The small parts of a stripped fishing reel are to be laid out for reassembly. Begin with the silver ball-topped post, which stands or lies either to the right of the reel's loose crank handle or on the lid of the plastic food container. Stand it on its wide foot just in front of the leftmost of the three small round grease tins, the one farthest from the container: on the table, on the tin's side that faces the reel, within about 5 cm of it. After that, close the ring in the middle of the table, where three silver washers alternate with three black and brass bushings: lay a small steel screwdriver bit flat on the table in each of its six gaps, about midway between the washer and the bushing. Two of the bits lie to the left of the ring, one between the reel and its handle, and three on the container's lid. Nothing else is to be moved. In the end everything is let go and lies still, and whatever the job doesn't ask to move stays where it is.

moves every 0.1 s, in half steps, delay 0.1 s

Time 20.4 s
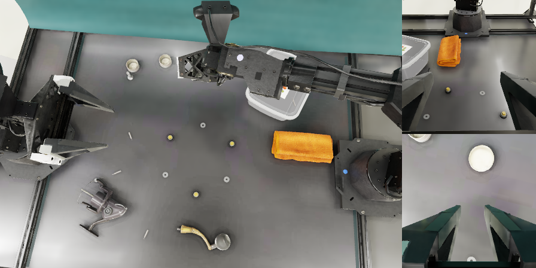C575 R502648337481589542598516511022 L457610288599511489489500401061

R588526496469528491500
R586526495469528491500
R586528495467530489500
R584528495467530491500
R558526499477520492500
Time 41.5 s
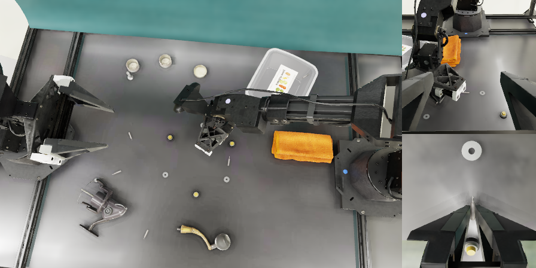C575 R511681302501600500558499581003 L457610288599511489489500401061

R502508500500500500510
R510486503500496500512
R519464506498492500506
R536434517498478500500
R553414530500466500500
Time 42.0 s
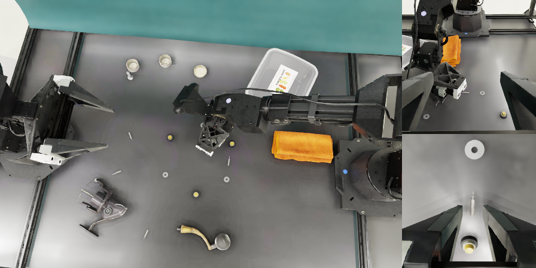C575 R511678302501600500552500585019 L457610288599511489489500401061

R562416539500466500500
R566426540500468498500
R568438540500470498500
R572448540500470498500
R576460542498470498500
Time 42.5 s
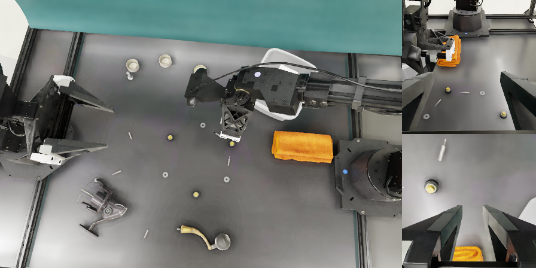C575 R522662309501600500525499597019 L457610288599511489489500401061

R580468543498472498500
R582480545498472498500
R584486545498472498500
R584494543498470498500
R584498543498472498500
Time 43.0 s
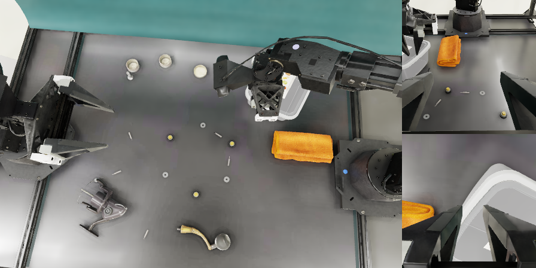C575 R537656319501600501498499600019 L457610288599511489489500401061

R584502541498472498500
R584504541498472498500
R584504541498470498500
R586506541498470498500
R560506525498484498500
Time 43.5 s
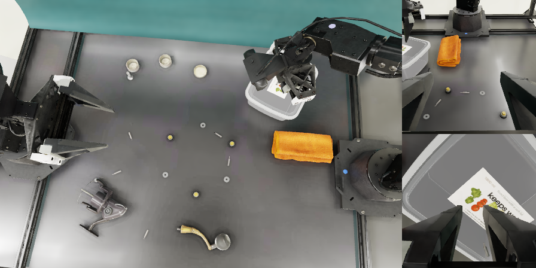C575 R553655328501600501470499595019 L457610288599511489489500401061

R554506521498488498500
R550506518498484498500
R554508521498484498500
R541508514496492498500
R535508509496494498500
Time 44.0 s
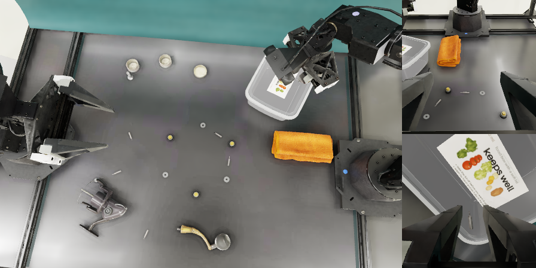C575 R563654335501600502456499590019 L457610288599511489489500401061

R531508505496492498500
R531510507496494498500
R531510505496496498500
R526512504496498498500
R526510502496496498500
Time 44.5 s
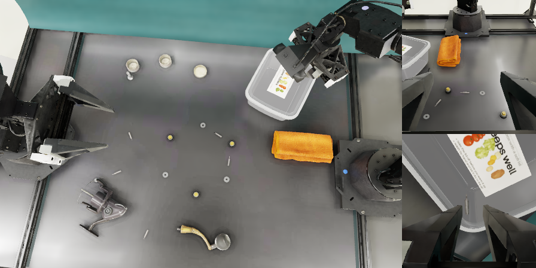C575 R567655337501600502449499586019 L457610288599511489489500401061

R526510502496496498500
R526512502496496498500
R520510500
R516510497
R513508493
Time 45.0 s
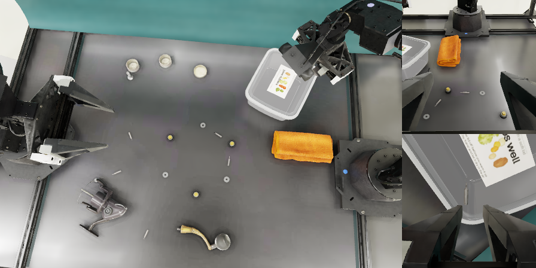C575 R570655339501600502445499584019 L457610288599511489489500401061

R511508493
R510506495
R506504495
R502502498
hold
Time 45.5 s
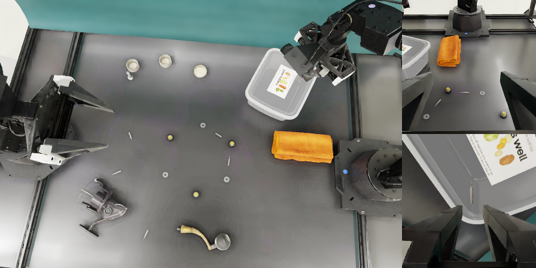C575 R571656339502600501446500584019 L457610288599511489489500401061

hold
R500518498
R500534500498502498500
R500536502
R498532502
R500524500
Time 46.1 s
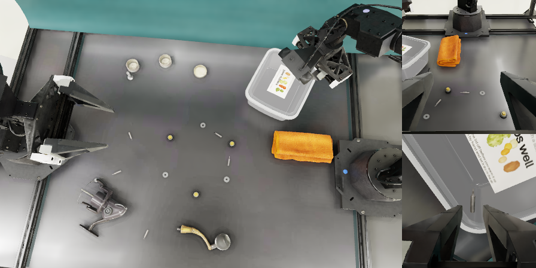C575 R571660338502600500446501584019 L457610288599511489489500401061

R500520500
R500518500
R500520500498500498500
R502522498496500498500
R504524496494502497500
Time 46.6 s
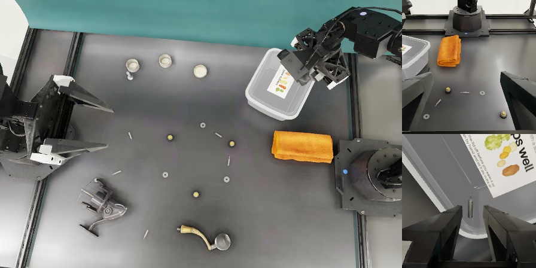C575 R571662339502600501446500584019 L457610288599511489489500401061

R502518496
R502514498498500498500
R502514498498500498481
R502514498498500498481
R502514498496500498491
R504514496
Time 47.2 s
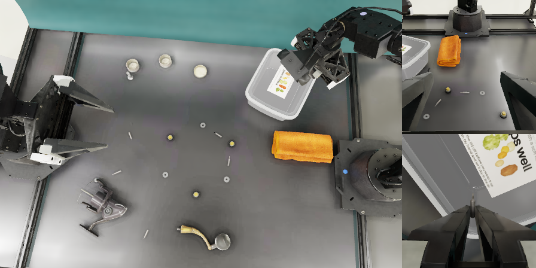C575 R571662339501600501446500584003 L457610288599511489489500401061

R504514496
R504514496
R504496496498500498497
R504480496500500498497
R497460492
R492442495
R488454501
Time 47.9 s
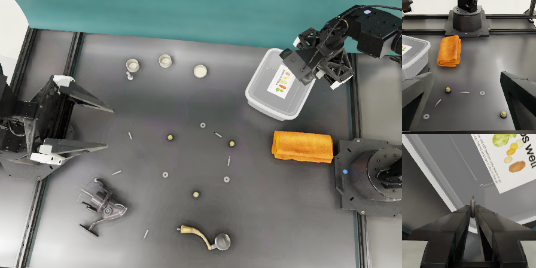C575 R572657337503600499447502585003 L457610288599511489489500401061

R488474505
R488488505
R488490505
R488490505
R489490507
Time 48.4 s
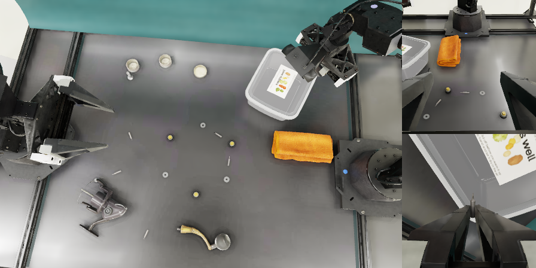C575 R572655337503600499447502585003 L457610288599511489489500401061

R492494505
R496496502
hold
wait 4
R482500479500502500508
R462502459
